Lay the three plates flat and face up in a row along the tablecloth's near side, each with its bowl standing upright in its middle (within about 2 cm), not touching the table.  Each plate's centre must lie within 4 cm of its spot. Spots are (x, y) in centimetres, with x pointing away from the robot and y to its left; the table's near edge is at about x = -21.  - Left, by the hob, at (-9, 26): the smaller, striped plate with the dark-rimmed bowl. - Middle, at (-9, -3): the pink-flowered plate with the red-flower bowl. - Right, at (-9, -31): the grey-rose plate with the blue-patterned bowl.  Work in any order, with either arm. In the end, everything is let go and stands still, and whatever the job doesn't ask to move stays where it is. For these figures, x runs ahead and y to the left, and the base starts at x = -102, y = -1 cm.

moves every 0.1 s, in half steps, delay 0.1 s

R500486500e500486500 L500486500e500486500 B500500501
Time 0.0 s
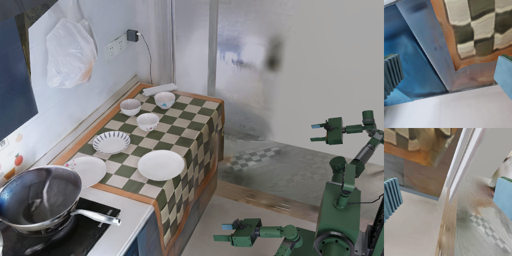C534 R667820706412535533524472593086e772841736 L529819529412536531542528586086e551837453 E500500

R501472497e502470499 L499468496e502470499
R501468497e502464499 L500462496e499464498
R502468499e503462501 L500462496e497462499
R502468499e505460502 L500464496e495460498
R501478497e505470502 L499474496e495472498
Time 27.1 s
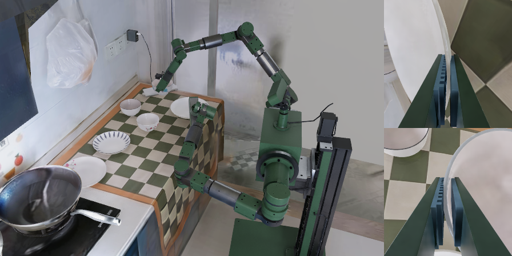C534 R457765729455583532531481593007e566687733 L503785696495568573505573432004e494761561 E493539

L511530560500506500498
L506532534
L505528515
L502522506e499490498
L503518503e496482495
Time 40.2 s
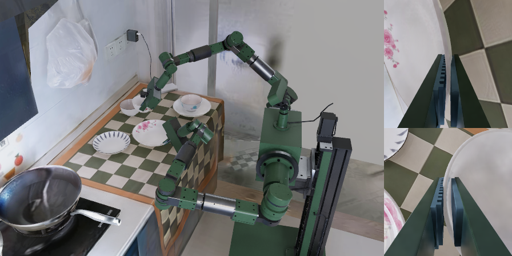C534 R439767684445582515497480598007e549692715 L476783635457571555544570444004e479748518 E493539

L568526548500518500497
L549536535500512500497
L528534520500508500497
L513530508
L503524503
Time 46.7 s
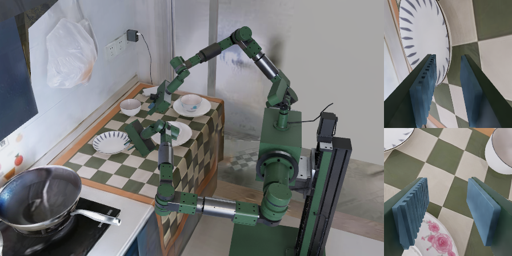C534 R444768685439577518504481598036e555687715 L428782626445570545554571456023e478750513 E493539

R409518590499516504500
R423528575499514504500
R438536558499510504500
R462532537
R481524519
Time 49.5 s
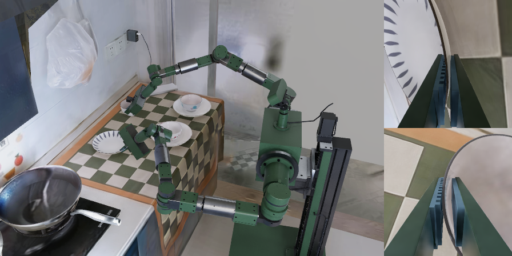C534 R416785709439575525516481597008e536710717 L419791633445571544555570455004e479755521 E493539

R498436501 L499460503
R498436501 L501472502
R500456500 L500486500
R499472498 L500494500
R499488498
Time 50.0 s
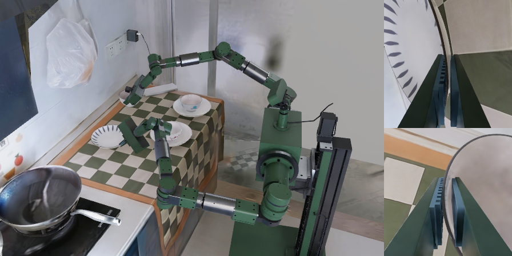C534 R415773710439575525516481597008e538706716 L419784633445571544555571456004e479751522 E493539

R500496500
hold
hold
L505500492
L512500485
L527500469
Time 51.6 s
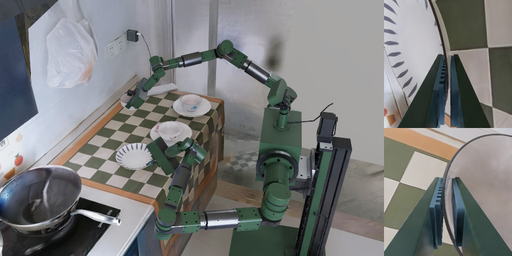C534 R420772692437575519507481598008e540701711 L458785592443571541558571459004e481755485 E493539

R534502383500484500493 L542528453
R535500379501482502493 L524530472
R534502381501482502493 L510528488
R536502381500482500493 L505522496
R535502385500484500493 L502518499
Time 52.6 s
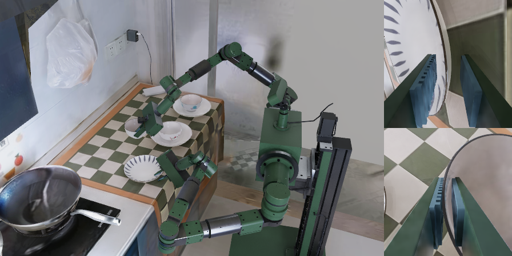C534 R439774630434575499476481595008e543695687 L466792585442570541558571460023e483759476 E493539

R534502383500482500493 L535458473
R535504385500482500493 L529454451
R534502388500484500493 L522454430
R533502392500484500493e490522455 L508458410
R532502395500484500493e489526457 L497460393
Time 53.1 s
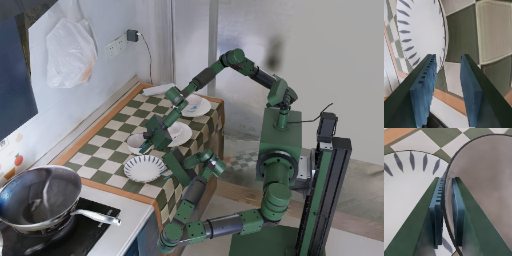C534 R447773599434574488461480590008e543697673 L472780570442570541557571459023e489754465 E493539

R526502414500488500493 L492470403
R522504430500490500493 L495476423e547520430
R513502455500492500493 L495484446e531518457
R508502474 L497490467
R504502488e490512501 L499496485
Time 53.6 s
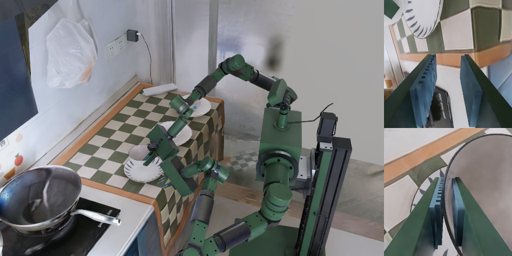C534 R452774583436574482454480586008e542701665 L471774551442570541557572460023e499756447 E493539

Re490510508 L501500496
hold
hold
hold
hold
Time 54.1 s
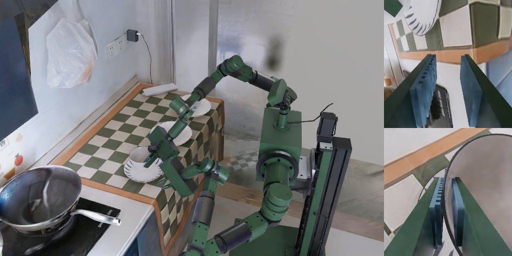C534 R453775582436575482453481586008e540702665 L471773551442570541557572460023e501756446 E493539

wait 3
R501508502
R501518504
R499534504
R499548504e479524512
R501542504e479526512
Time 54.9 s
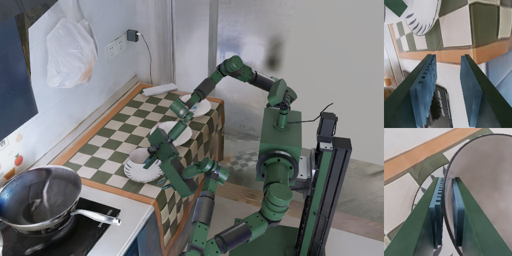C534 R452780583435574483454480587008e539703666 L471774551442570541558571460023e501756446 E493539

R500530500
R500522500
R500518500
R500510500500500500529e487516511
R500504500500500500529e486516514
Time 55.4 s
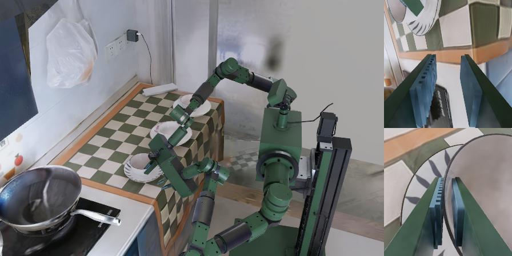C534 R452786583435574482453480586027e536707667 L471774551442570541558571460023e501756446 E493539

R501500497497500499517
hold
hold
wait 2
R507492502
R512484504
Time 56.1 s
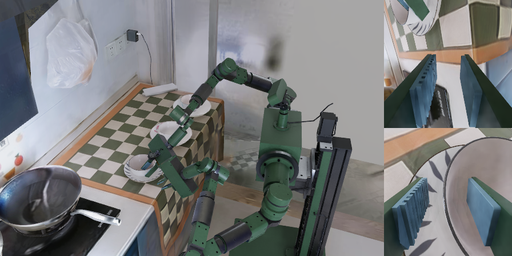C534 R452786583436575482453481586036e535708669 L471774551442570541558571460023e501756446 E493539

R526472508
R536458511
R548438515e520462533
R560422519e527452541
R565414521
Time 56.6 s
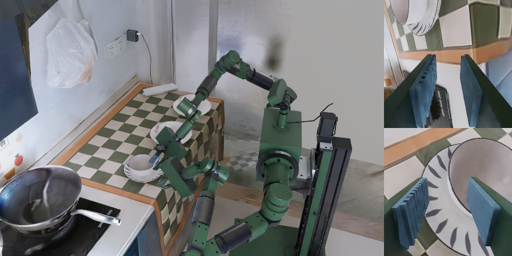C534 R463773587436575482453481586036e540699674 L471774551442570541558571460023e501756446 E493539

R569414520
R560426519
R548438515
R531458508
R517476507
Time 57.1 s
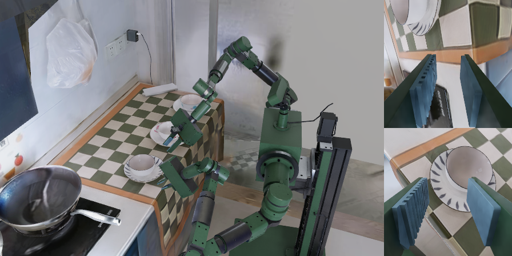C534 R477755590435574482454481586036e549688681 L471774551442570541558571460023e501756446 E493539

R508490504
hold
hold
hold
hold
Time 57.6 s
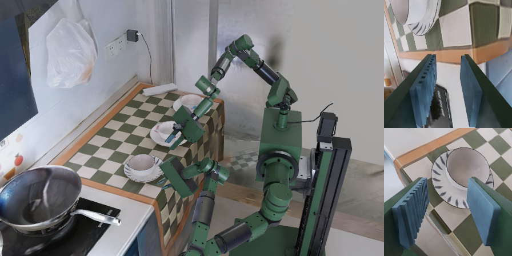C534 R478755591436574482454481586036e550687682 L471774551442570541558571460023e501756446 E493539

hold
hold
hold
hold
hold
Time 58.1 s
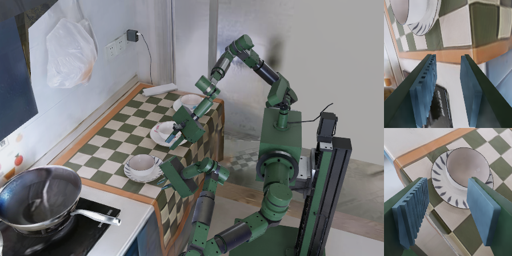C534 R478755591436574482454481586036e550687682 L471774551442570541558571460023e501756446 E493539

hold
hold
hold
hold
hold
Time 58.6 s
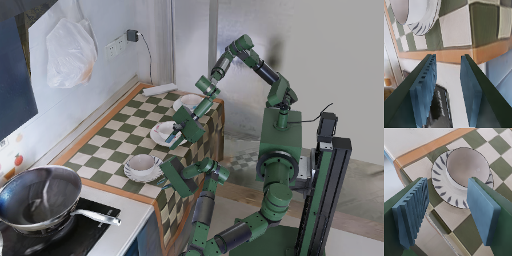C534 R478755591436574482454481586036e550687682 L471774551442570541558571460023e501756446 E493539

done
